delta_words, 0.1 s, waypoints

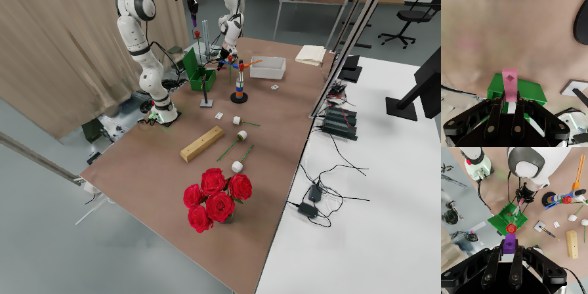R -204 361 1410, -6 100 -4, 51 -1 -86, 29. L -51 736 1421, -44 90 -1, 4 0 -100, 28. Camera 882, -4 80 60, 100 5 0

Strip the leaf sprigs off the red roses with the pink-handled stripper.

R left 29 near 31 tipaway 0 close 29 L right 20 up 30 away 10 tipaway 2 cw 5 tipright 10 close 28
